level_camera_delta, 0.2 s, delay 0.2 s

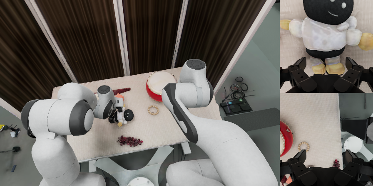R 187 795 432, -2 100 -1, 6 0 -100, 85. L -212 1076 521, 0 100 0, 9 0 -100, 85. Camera 1106, -2 83 55, 100 2 0

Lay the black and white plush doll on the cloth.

L500513501500500500496
